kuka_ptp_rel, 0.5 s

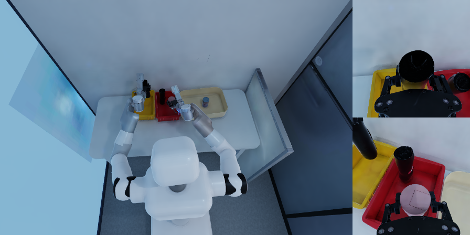R joints 47 11 -44 -87 58 52 -33, 609 27 183, 76 35 -55, 42 -91 0, 49. L joints -49 19 28 -80 -49 47 29, 702 215 238, 91 -2 -42, -2 -100 0, 43. Camera -145 1 1220, 51 0 -86, -2 -100 -2

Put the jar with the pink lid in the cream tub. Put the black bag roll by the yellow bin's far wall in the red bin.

R: PTP_REL {A1 2.40, A2 8.52, A3 -0.82, A4 0.53, A5 2.46, A6 -2.17, A7 7.21}
R: GRIP(38.6)
L: PTP_REL {A1 3.09, A2 -1.99, A3 1.21, A4 -6.54, A5 -0.69, A6 2.38, A7 2.75}
L: GRIP(21.0)
